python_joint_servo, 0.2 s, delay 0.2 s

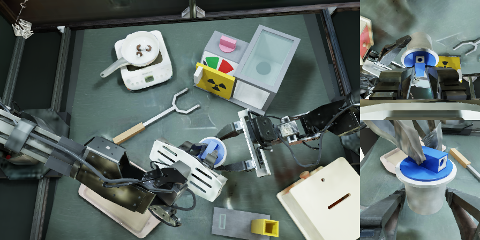R joints 8 6 56 -1 -46 0, -74 -38 114, -17 94 -31, 98 18 1, 53. L joints -25 16 3 43 62 81, -79 -20 171, 45 -46 -76, 59 79 -14, 16. Camera -222 9 732, 36 5 -93, -3 -100 -7
right.servo_j([0.147, 0.111, 0.980, -0.018, -0.805, 0.001])
right.gripper.move(0.053)
left.servo_j([-0.434, 0.287, 0.045, 0.744, 1.084, 1.410])
left.gripper.move(0.016)

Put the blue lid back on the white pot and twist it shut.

right.servo_j([0.147, 0.112, 0.979, -0.018, -0.818, 0.008])
right.gripper.move(0.042)
left.servo_j([-0.401, 0.207, 0.187, 0.764, 0.878, 1.643])
left.gripper.move(0.000)
